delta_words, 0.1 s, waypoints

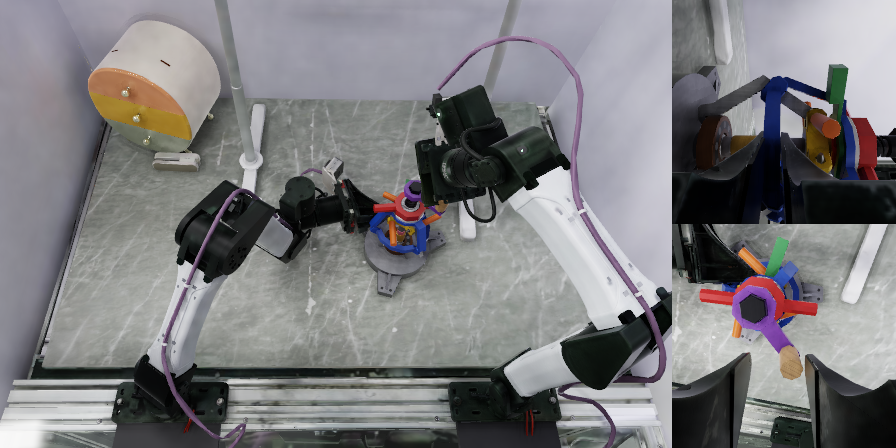R 198 679 468, -13 82 56, 97 -1 24, 44. L 133 855 531, 96 1 27, 0 -100 1, 12. Camera 954, 3 86 51, 100 -4 0

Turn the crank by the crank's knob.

R right 8 up 14 away 2 tipaway 7 ccw 2 tipleft 3 close 1 L right 1 near 1 tipaway 1 cw 1 close 12
